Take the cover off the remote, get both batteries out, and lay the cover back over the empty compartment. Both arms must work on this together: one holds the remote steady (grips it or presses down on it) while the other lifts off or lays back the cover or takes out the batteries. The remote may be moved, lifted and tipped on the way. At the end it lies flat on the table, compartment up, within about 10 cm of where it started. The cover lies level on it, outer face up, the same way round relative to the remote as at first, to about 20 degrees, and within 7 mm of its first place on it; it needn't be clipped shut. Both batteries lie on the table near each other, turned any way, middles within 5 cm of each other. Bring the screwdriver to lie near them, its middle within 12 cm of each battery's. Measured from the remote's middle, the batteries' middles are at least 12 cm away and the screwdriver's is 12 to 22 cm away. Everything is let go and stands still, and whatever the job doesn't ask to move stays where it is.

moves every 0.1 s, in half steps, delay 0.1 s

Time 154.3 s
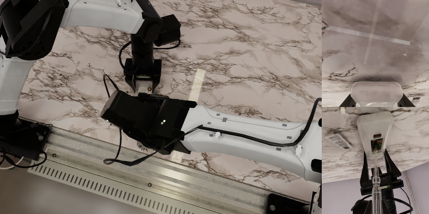C566 R494650321491569572402482505012 L495676337502592462600495492051

R504514495 L484510496500504507490
R504512495 L484510496500504507490
R504512495 L484510496500504507490
R504512495 L484510496500504507490
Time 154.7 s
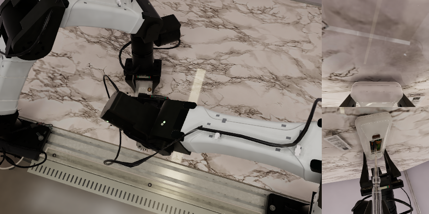C566 R494650321491569572402482505012 L495676337502592462600495492051

R504512495 L484510496500504507490
R504510495 L484510496500504507490
R505510497 L484510496500504507490
R505510497 L484510496500504507490
R505510497 L485510495500504507490
R505510497 L484510496500504507490
R504510495 L484510496500504507490
R505510497 L484510496500504507490
R503510498 L484510496500504507490
R502508496 L484510496498504508490
R501508497 L484510496500504507490
R502508499 L485510495500504507490
R502506499 L485510495500504507490
R502506499 L485510495500504507490
R502506499 L484510496500504507490
R502506499 L484510496500504507490
R502506499 L484510496500504507490
R502506499 L484510496498504508490
R502506499 L484510496498504508490
R502506499 L484510496498504508490
R504504500 L485510495498504508490
R506504499 L484510493498504508490
R510502497 L485510495498504508490
R513502495 L485510495498504508490
R514502492 L485510495498504508490
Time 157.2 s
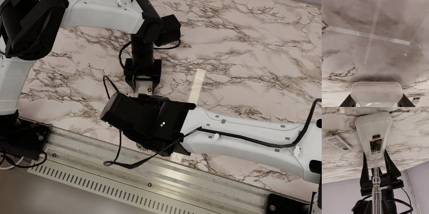C566 R494650321491568573402482505012 L495676337501593462600495492051

R513502486 L484510493498504508490
R510500482 L485510495498504508490
R511500480 L485510495498504508490
R514502476495500496490 L485510495498504508490
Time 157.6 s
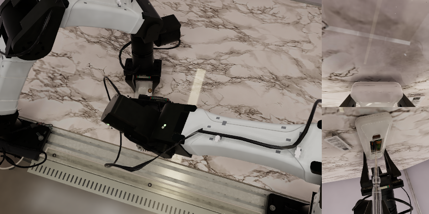C566 R494650321491567573402481506012 L495676337501593462600495492051

R512502472495500496490 L485510495498504508490
R512500470494498497490 L485510495498504508490
R512502465493498495490 L485510495498504508490
R511502463493496495490 L485510495498504508490
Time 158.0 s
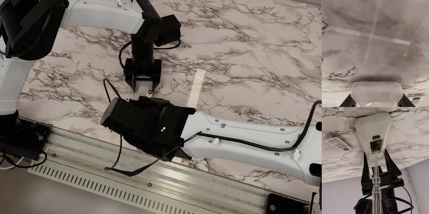C566 R494650320492566575402480507012 L495676337501593462600495492051

R511500463491496493490 L485510495498504508490
R510500466490494494490 L485510495498504508490
R511500471490494494490 L485510495498504508490
R510500473490494494490 L485510495498504508490
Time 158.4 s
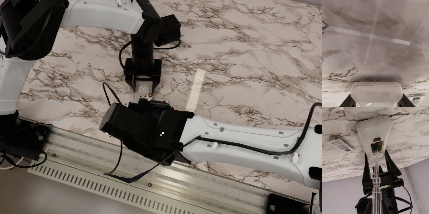C566 R494651319492565575402480507012 L495676337501593462600495492051

R510498473488494495490 L485510495498504508490
R510498473488494495490 L485510495498504508490
R511500475491494496490 L485510495498504508490
R509498481491496496490 L485510495498504508490
R508498490 L485510495498504508490
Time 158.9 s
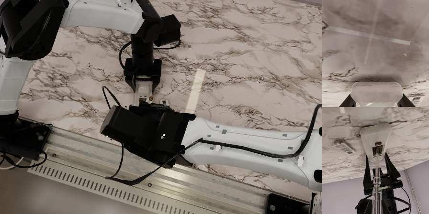C566 R495651315491568572402481506012 L495676337501593462600495492051

R507498500 L485510495500504507490
R499490510 L485510495498504508490
R497490511 L485510495498504508490
R497490511 L485510495498504508490
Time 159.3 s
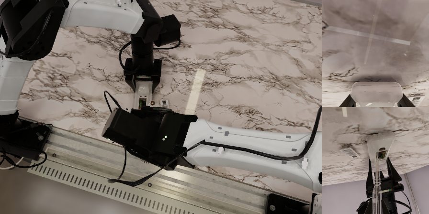C566 R496652314492571570402483505011 L495676337501593462600495492051

R497490511 L485510495498504508490
R496490509 L485510495498504508490
R495490507 L485510495500504507490
R495490507 L485510495498504508490
R495490507 L485510495498504508490
R495492507 L484510496500504507490
R495492507506500503490 L485510495498504508490
R495492507506500503490 L485510495498504508490
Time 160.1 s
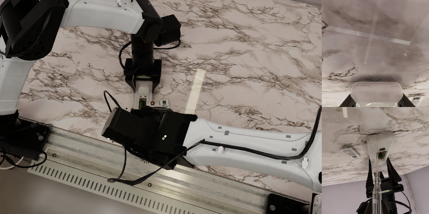C566 R496652314492571570401484505011 L495676337501592462600495492051

R496496509505502504490 L485510495500504507490
R497498511505502504490 L485510495500504507490
R497502515505502504490 L484510496498504508490
R498508517505502504490 L484510496498504508490
R499510519505502504490 L484510496500504507490
R500512521505504504490 L485510495500504507490
R501516522505504504490 L485510495498504508490
R503516521505504504490 L485510495500504507490
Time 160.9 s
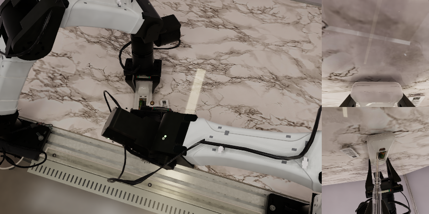C566 R496652314492571570401485504011 L495676337501592462600495492051

R503516521505506504490 L485510495500504507490
R503516521505506504490 L485510495498504508490
R503516521505506504490 L484510496500504507490
R503516521505506504490 L484510496500504507490
R503516521505506504490 L484510496498504508490
R503516521505506504490 L484510496498504508490
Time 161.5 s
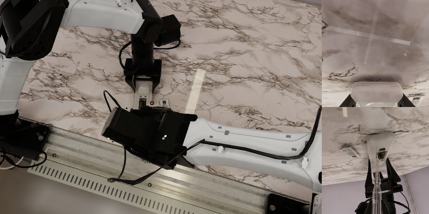C566 R496652314491571570401484504011 L495676337501592462600495492051

R504514519504506502490 L484510496498504508490
R504514514 L485510495500504507490
R503514512 L485510495500504507490
R503514512 L485510495498504508490
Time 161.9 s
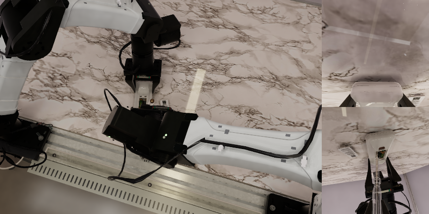C566 R496652315491570570401484504011 L495676337501592462600495492051

R504514514 L484510496498504508490
R503514512 L484510496500504507490
R503514512 L485510495500504507490
R503514512 L485510495498504508490
R503514512 L485510495498504508490
R503512512 L484510496498504508490
R503512512 L485510495500504507490
R503512512 L485510495500504507490
R503512512 L485510495500504507490
R504512511 L484510496498504508490
R503512510 L484510496498504508490
R503512510 L484510496498504508490
R503512510 L485510495500504507490
R503510510 L485510495498504508490
R502510508 L485510495498504508490
R502510508 L485510495500504507490
R502510508 L485510495498504508490
R504510507 L485510495500504507490
R504510507 L484510496500504507490
R504510507 L485510495498504508490
R504510507 L484510496498504508490
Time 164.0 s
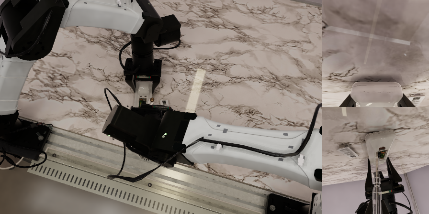C566 R496653316492570571402483505011 L495676337501592462600495492051

R504508507 L484510496498504508490
R504508507 L485510495500504507490
R504508507 L485510495500504507490
R503508505 L485510495498504508490
R503508505 L484510496498504508490
R503508505 L485510495498504508490
R503508505 L485510495498504508490
R503508505 L485510495500504507490
R501508497510504501490 L485510495498504508490
R501508490519506501490 L485510495498504508490
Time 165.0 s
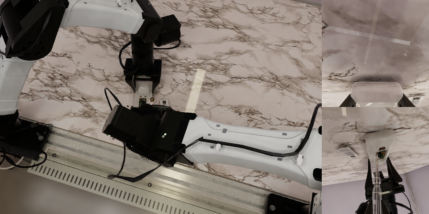C566 R496653316492570571402483505011 L495676337501592462600495492051

R499510478534508499490 L485510495498504508490
R494510466543510498490 L485510495500504507490
R494512462547510501490 L485510495498504508490
R497512463545510506490 L485510495498504508490
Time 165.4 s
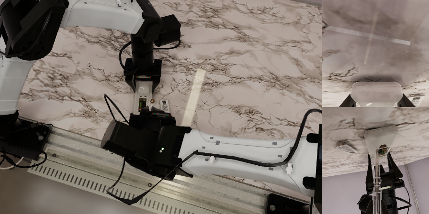C566 R496653315496554584402483507010 L495676337501592462600495492051

R504514467527504522490 L484510496498504508490
R510516473509500532491 L485510495498504508490
R516518479497496543491 L485510495498504508490
R518518483487490549491 L484510493498504508490
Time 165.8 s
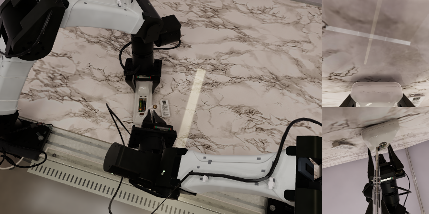C566 R498654314494540592405469507010 L496676337501593462600495492051

R517522485485488553491 L484510493498504508490
R515524486485484553491 L484510493498504508490
R510524485488484551491 L485510495498504508490
R506522483491484547491 L485510495498504508490
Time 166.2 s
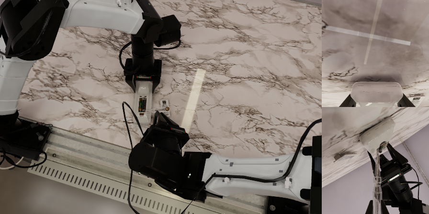C566 R502656314482539590418444507010 L496676337501593462600495492051

R499516482492486535491 L485510495498504508490
R496514481492486530491 L485510495498504508490
R497514483494486529491 L485510495498504508490
R497514483493486532491 L485510495498504508490
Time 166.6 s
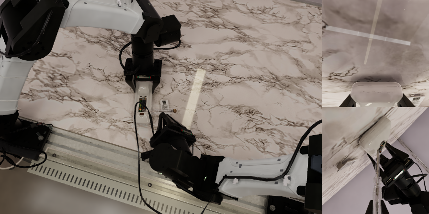C566 R505658314474535590428430506010 L496676337501593462600495492051

R493512481495488526491 L484510493498504508490
R492514482495488526491 L484510493498504508490
R492514482496488528491 L485510495498504508490
R492514482494488522491 L485510495498504508490
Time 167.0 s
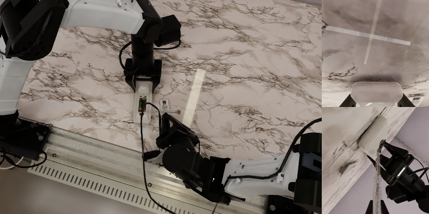C566 R507659314468531590439421505010 L496676337501593462600495492051

R487508482494488513491 L485510495498504508490
R483504482494488506491 L485510495498504508490
R484504481496488500491 L485510495498504508490
R484504481496490500491 L485510495498504508490
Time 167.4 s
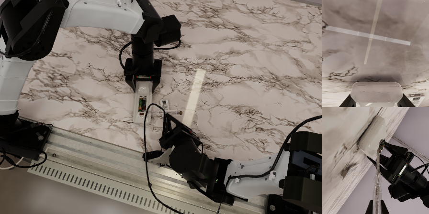C566 R507660314466529589443418505010 L496676337501593462600495492051

R484504481496490500491 L485510495498504508490
R485504483496490500491 L485510495498504508490
R487504486496492500491 L485510495498504508490
R487504486496492500491 L485510495498504508490
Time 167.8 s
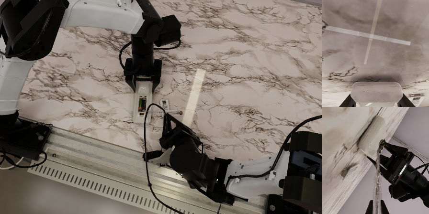C566 R507660314466529589443418505010 L496676337501593462600495492051

R487502486497492499491 L485510495498504508490
R487502486497492499491 L485510495498504508490
R487500486497492499491 L485510495498504508490
R488500488497492499491 L485510495498504508490
R488500488497492499491 L485510495498504508490
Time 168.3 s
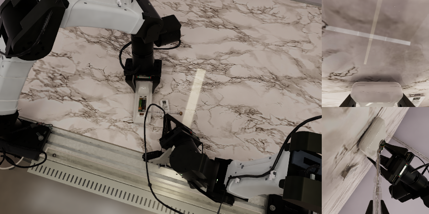C566 R507660314465530589443418506010 L496676337501593462600495492051

R490500492498494501491 L485510495498504508490
R493498495 L485510495498504508490
R495496499 L485510495498504508490
R496496500 L485510495498504508490
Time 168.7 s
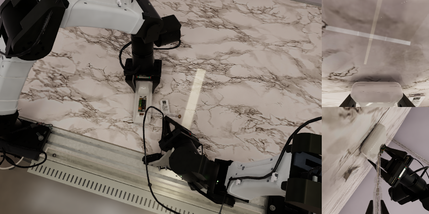C566 R506661313464531588442419505010 L495676337501593462600495492051

R497498499 L485510495498504508490
R498498501 L485510495498504508490
R498496501 L485510495498504508490
R498496501 L485510495498504508490
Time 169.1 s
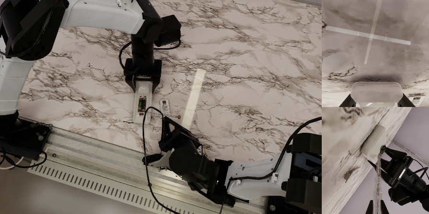C566 R506661313463532587442419505010 L495676337501593462600495491051

R498496501 L485510495498504508490
R499496503 L485510495498502508490
R499496503 L485510495498502508490
R499496503 L485510495498502508490
R499496503 L485510495498502508490
R504492500 L485510495498502508490
R508490498 L485510495498502508490
R515484494 L485510495498502508490
R523478491 L485510495498502508490
R533468492504506502491 L485510495498502508490
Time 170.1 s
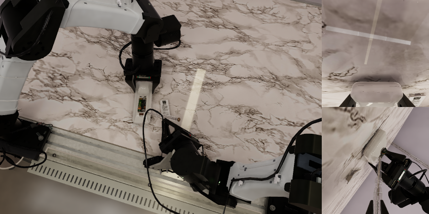C566 R505663309458536583440420504000 L495676337501593462599495491051

R540448505509514507500 L485510495498502508490
R544422520510522517500 L485510495498502508490
R546410527508524521500 L485510495498502508490
R500500500500500500500 L485510495498502508490
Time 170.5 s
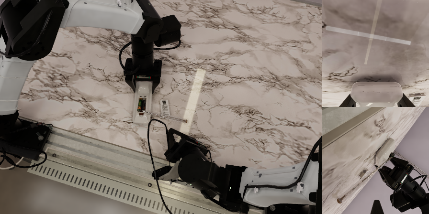C566 R510662305456541580436423504000 L495676337501593462599495491051

R500500500500500500500 L485510495498502508490
R500510507 L485510495498502508490
R506472522510512508500 L485510495498502508490
R504450535515518517500 L485510495498502508490
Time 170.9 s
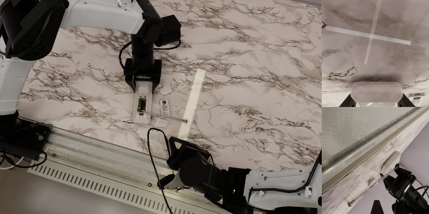C566 R509668300452550573431428504000 L495676337501593462599495491051

R506448538517522518500 L485510495498502508490
R507446540517522518500 L485510495498502508490
R507446540517522518500 L485510495498502508490
R507446540517522518500 L485510495498502508490
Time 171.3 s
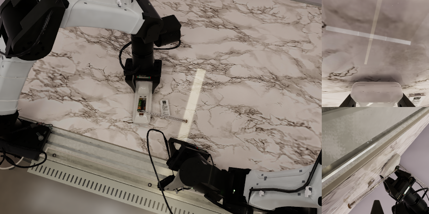C566 R509668300452549572431428503000 L495676337501593462599495491051

R506450534516520516500 L485510495498502508490
R507460531513518514500 L485510495498502508490
R508472525510516508500 L485510495498502508490
R506484518506512503500 L485510495498502508490
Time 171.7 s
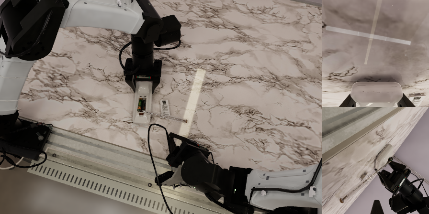C566 R509663303454542578436424503000 L495676337501593462599495491051

R503490510504506502500 L485510495498502508490
R498494504 L485510495498502508490
R494496501 L485510495498502508490
R495498499 L485510495498502508490
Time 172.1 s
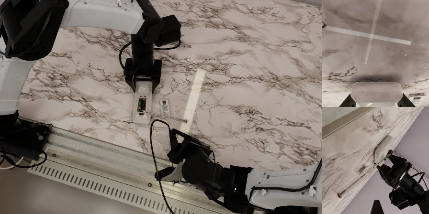C566 R510662304456541580436423504000 L495676337501593462599495491051

R495498499 L485510495498502508490
R495500499 L485510495498502508490
L485510495498502508490
L485510495498502508490
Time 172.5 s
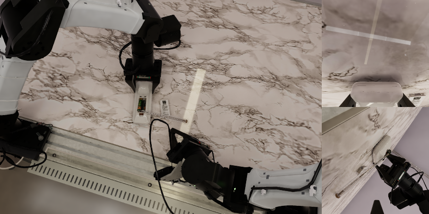C566 R509661304456540580437423503000 L495676337501593462599495491051

R499504498 L485510495498502508490
R501504497 L485510495498502508490
R502496496490502503514 L485510495498502508490
R505488497483504507508 L485510495498502508490
R508480498470508515510 L485510495498502508490
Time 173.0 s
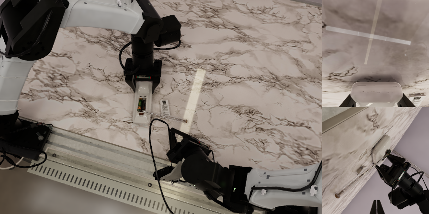C566 R509660304456541580438422506010 L495676337501593462599495491051

R509480499461510520500 L485510495498502508490
R514498501455510522507 L485510495498502508490
R518518499449510520505 L485510495498502508490
R519532496446510518507 L485510495498502508490
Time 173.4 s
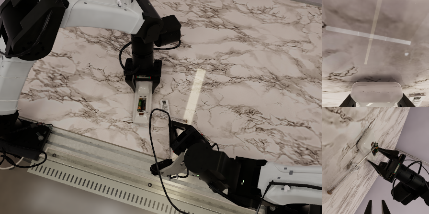C566 R510654307454546576451416522015 L495676337501593462599495491051

R514530496445508521500 L485510495498502508490
R510520494446508522506 L485510495498502508490
R509516495445508525500 L485510495498502508490
R508514493446508527507 L485510495498502508490
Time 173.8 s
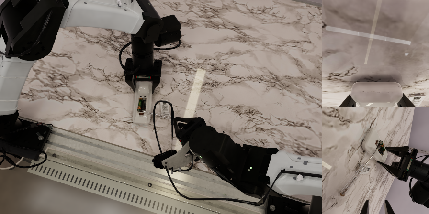C566 R513655309453558567463418544022 L495676337501593462599495491051

R507514491446508527505 L485510495498502508490
R506516490446508527507 L485510495498502508490
R503514489446508527500 L485510495498502508490
R502512492444508528506 L485510495498502508490
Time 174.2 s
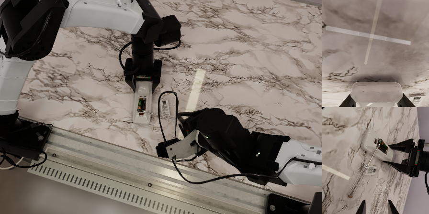C566 R515656311449565557478426564030 L495676337501593462599495491051

R500512493445508530500 L485510495498502508490
R498516492445506530500 L485510495498502508490
R497518490445506530500 L485510495498502508490
R492524491445506530500 L485510495498502508490
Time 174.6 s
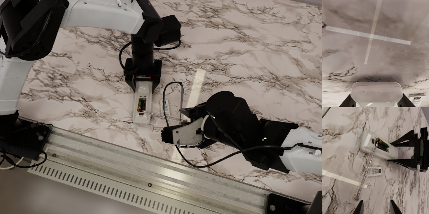C566 R517656313443568546494440580033 L495676337501593462599495491051

R491532493444506531500 L485510495498502508490
R490544492443506529500 L485510495498502508490
R490544494444504531500 L485510495498502508490
R485536497447504533500 L485510495498502508490
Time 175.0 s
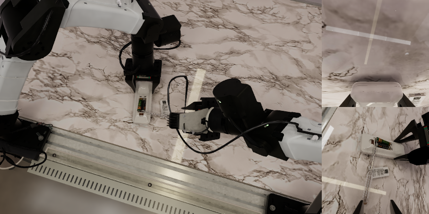C566 R518661315437570534507461592033 L495676337501593462599495491051

R483528498450504534500 L485510495498502508490
R481518495462502527500 L485510495498502508490
R481514495466500525500 L485510495498502508490
R481512495469500523500 L485510495498502508490
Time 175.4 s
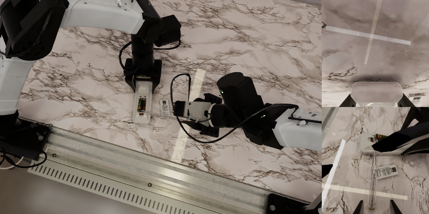C566 R518665316430567525515480597033 L495676337501593462599495491051

R486518499469500523500 L485510495498502508490
R488518495473500518500 L485510495498502508490
R490518494472500519500 L485510495498502508490
R488516495473500521500 L485510495498502508490
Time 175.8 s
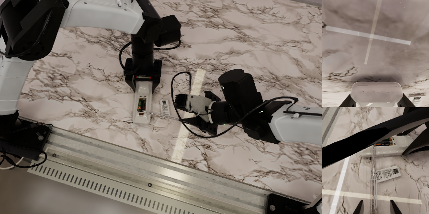C566 R517667317426564520520493598033 L495676337501593462599495491051

R490514494477498516500 L485510495498502508490
R490512492484496512500 L485510495498502508490
R488504488491494508500 L485510495498502508490
R489504490492494507500 L485510495498502508490
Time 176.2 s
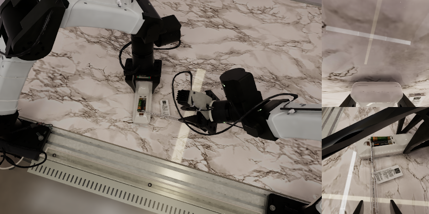C566 R517668318423561517522501597033 L495676337501593462599495491051

R491508489493494504500 L485510495498502508490
R493508488493494504500 L485510495498502508490
R495510491495494503500 L485510495498502508490
R498508492 L485510495498502508490
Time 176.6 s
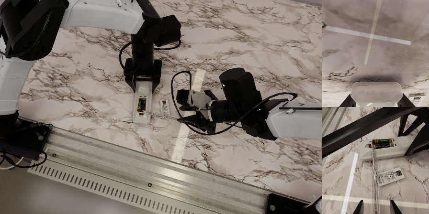C566 R516668317421560515521503598033 L495676337501593462599495491051

R500504496 L485510495498502508490
L485510495498502508490
L485510495498502508490
L485510495498502508490
